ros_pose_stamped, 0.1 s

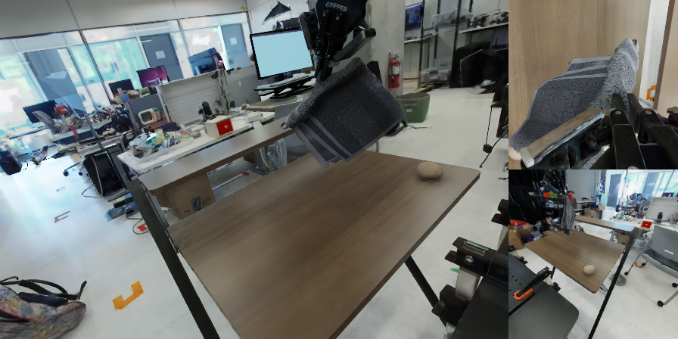R 609 46 293, 42 2 -91, 90 5 42, 9. Camera 285 416 341, 80 -45 -40, -56 -80 -21
pose: {position: {x: 0.6092, y: 0.0459, z: 0.2927}, orientation: {x: 0.673, y: 0.707, z: 0.158, w: 0.149}}
gripper: {position: 0.0091}

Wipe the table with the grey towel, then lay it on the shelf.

pose: {position: {x: 0.6269, y: 0.0049, z: 0.3077}, orientation: {x: 0.698, y: 0.681, z: 0.161, w: 0.156}}
gripper: {position: 0.0002}
